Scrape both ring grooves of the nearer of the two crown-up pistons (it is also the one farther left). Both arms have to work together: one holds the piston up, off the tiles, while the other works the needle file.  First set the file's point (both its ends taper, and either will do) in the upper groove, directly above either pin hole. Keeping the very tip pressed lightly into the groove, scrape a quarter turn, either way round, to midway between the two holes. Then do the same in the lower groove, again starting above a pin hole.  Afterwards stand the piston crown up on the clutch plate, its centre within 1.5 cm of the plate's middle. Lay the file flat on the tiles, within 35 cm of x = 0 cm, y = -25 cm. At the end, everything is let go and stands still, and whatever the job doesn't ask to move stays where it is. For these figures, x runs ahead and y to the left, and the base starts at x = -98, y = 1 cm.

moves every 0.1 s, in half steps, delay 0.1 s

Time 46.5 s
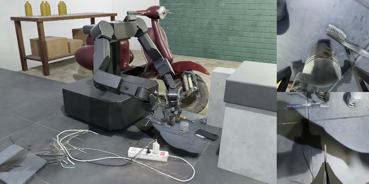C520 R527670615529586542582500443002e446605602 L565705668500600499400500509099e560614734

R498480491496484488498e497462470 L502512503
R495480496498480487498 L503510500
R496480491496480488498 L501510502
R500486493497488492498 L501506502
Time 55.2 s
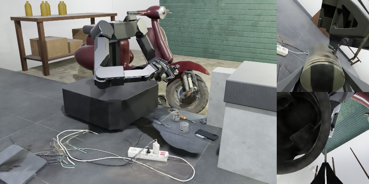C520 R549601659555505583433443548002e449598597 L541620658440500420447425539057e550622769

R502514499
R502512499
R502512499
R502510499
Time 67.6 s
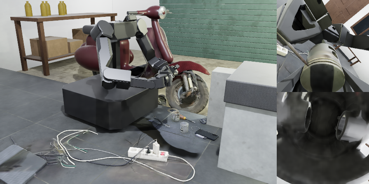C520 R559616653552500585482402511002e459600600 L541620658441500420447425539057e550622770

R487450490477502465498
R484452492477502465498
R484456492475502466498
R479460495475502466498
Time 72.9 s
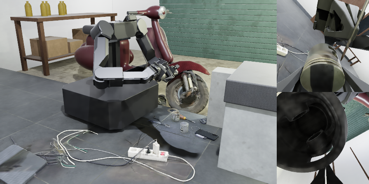C520 R548604657556505583433443548002e448598597 L541620658441500420447425539057e550622770

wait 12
R498504501
R498506501
R498506501
R500508500
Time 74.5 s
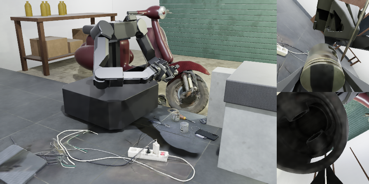C520 R548604657556505583433444549002e448598597 L541620658441500420447425539057e550622770

R500508500
R501508502
R501510502
R501512502
R500514503
R500514503
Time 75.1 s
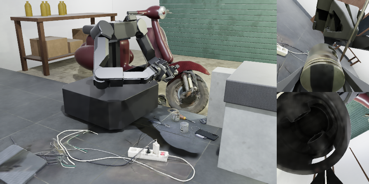C520 R548604657556505583433444549002e448599597 L541620658441500420447425539057e550622770

R500512503
R501510502
R498510501
R498510501
R498508501
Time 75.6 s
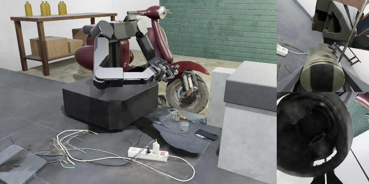C520 R548605657556504583433444549002e448599597 L541620658440500420447425539057e550622770

R500508500
R500504500
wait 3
R500504500
R500504500
R502506499501500502498
R503506498504500505498
R505506496507500510498
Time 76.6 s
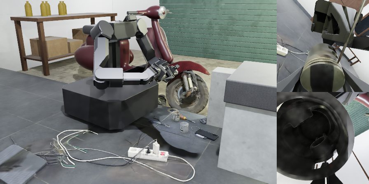C520 R548606657556504583433443548002e448599598 L541620658440500420447425539057e550622770

R506506495508500511498
R510508493507500512498
R511508492508500514498
R511508492508500514498
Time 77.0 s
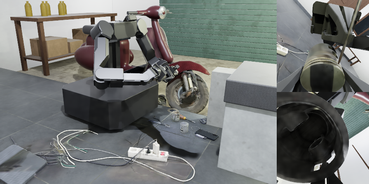C520 R549607657555503583437436544002e449599598 L541620658440500420447425539057e550622770

R513508490508500511498
R513510490507500512498
R514510489508502514498
R513510488508502514498
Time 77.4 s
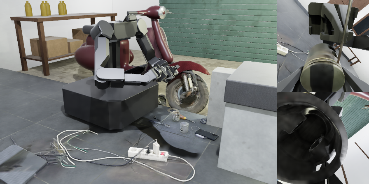C520 R550607656554503584443428540002e450599598 L541620658441500420447424539057e550622770

R511510492507500512498
R511510492507500512498
R511512492508502514498
R511512492508502514498
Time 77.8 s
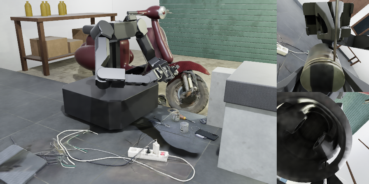C520 R551608655554502584449422535002e451599598 L541620658441500420447424539057e550622770

R510512493508500514498
R510514493508500514498
R510514493508500514498
R506512495508500514498
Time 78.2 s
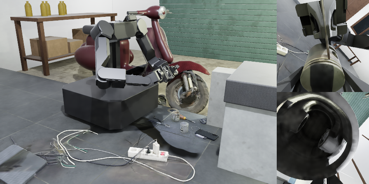C520 R553610654555502584456416530002e452599598 L541620658440500420447425539057e550622770

R508512497508500514498
R508512497508498511498
R508514497508498511498
R508516497508500514498
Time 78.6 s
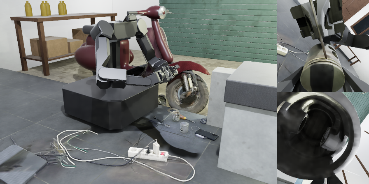C520 R554611653554501584463411525002e453599598 L541620658440500420447425539057e550622770

R506514498508500514498
R503510500510498513498 L503504500
R506510501510498513498 L503504500
R506512501508498514498 L503504500
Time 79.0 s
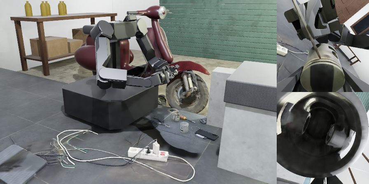C520 R555613652555500584471406519002e453599598 L541620658440500420447425540057e550622770

R504512499508498514498 L503504500
R503510500508498511498 L503504500
R502508503508498511498 L503504500
R502508503510498513498 L503504500
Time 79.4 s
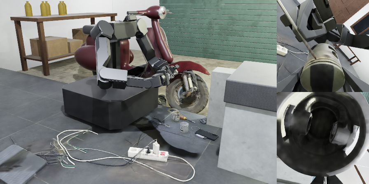C520 R555615652555501584479403514002e454599598 L540620658440500420447425540057e550622770

R502508503508498511498 L502504499
R502508503508498511498 L502504499
R502510503511498512498 L503504500
R502508503511498512498 L503504500
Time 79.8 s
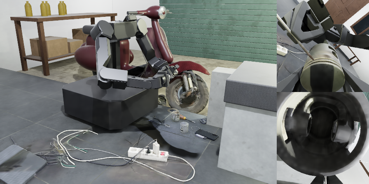C520 R556617651555500584487401508002e454599598 L541620658440500420447425540057e550622770

R504510502510498513498 L502504499
R502508503508498511498 L502504499
R502506503510498510498 L503504500
R502504503510500510498 L503504500
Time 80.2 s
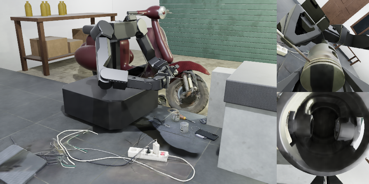C520 R556619651554500584496400502002e455600599 L541620658440500420447425540057e550622770

R502506503510500510498 L502504499
R502506503511498512498
R502508503511498512498
R501510502510500513498
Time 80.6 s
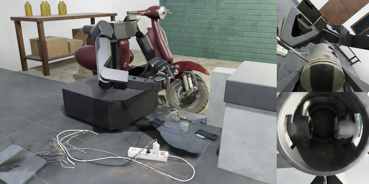C520 R556620651554499584504400496002e455600599 L541620658440500420447425540057e550622770

R500508503511500512498
R500504503506500505498
hold
hold
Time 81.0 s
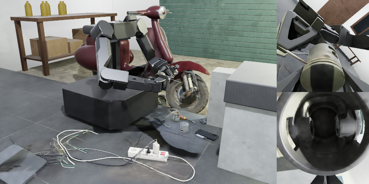C520 R556622651554498584510401492002e456600599 L541620658440500420447425540057e550622770

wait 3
R504500499
R509500496
R514498492
R518496487
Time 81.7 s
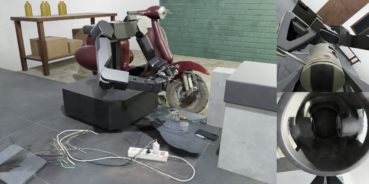C520 R556622651554498584510401491002e456600600 L541620658440500420447425540057e550622770

R521494485
R526490481
R529486476
R531486472
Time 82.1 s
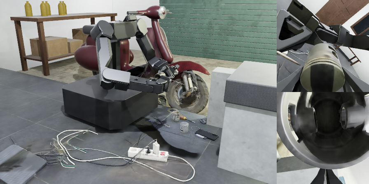C520 R559623650553498585511401490002e459600600 L541620658440500420447425539057e550622770

R520488463496502505498 L510504517
R508486457494502515498 L522506536503502498490
R498486447489504518498 L537514557510504490490
R490488440488504521498 L549524573514504482490
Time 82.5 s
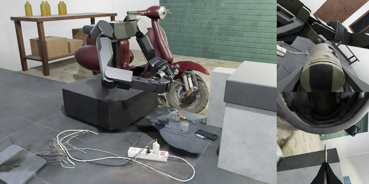C520 R561623647553503585520402491002e461598599 L542619660438500421448425541057e551621771

R488488444488504521498 L549520566511502482490
R486492448487504522498 L542518561513504478490
R485496449486504525498 L539524563517508475490
R488494457488502517498 L533518551513506480490
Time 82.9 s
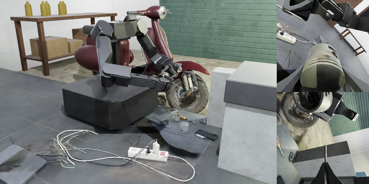C520 R558625639552519583538408497002e459591594 L549624672436516425440429536057e556614780

R486498458489504518498 L529520549515506479490
R482510459486508528498 L526530555518510474490
R475516453484510532498 L529534563520512470490
R474516452483510530498 L534536567522510469490
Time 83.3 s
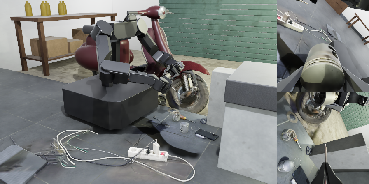C520 R555630632550536579556417502002e458585591 L555628682436533430431436534057e560608786

R476522461484510529498 L528540561521510472490
R475526466484512529498 L524542559521512472490
R475532469483514530498 L526542558523512471490
R473534470483514530498 L528540559521510472490
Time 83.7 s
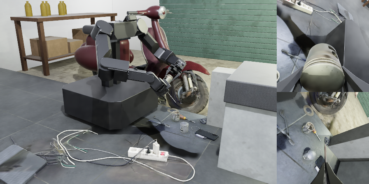C520 R549638626545555571575434504002e457581589 L560635692440554441421447532057e563602791

R477536475483514528498 L526542558521510472490
R477540479483516528498 L524546559523510471490
R480544487483518528498 L520548557521512472490
R480550490485518526498 L517548557521512475490e511472519
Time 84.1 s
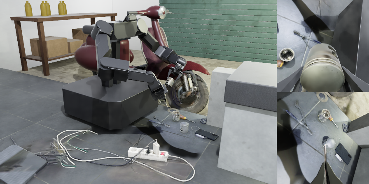C520 R543648621537573557589454501002e458581589 L565644702450573454413461531057e564598794

R481556501486518525498 L516552558523512473490e510474517
R485560506483520525498 L520552560524514472490
R487560502483522525498 L517552552520512473490
R490560503485522524498 L514560552520512473490
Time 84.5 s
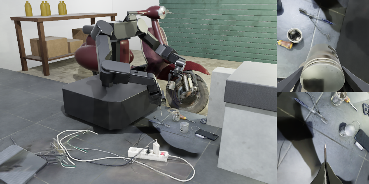C520 R537661621527587542596473494002e459587592 L570654711464588469409475534057e565595796

R492560503484522522498 L507564552521510477490
R495558504484524519498 L499572556522510479490
R500540503491518512498 L493554540514506489490
R501536502493516510498 L492556536513506490490
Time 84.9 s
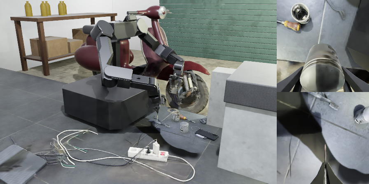C520 R535673623518594527597486482002e462596598 L575664720481597483408489538057e564596797

R501540494485518514498 L497570537515508486490
R501540502487518512498 L490574537516506491490
R500544513490518513498 L487580537516504491490
R501544504487520512498 L489584536513504490490
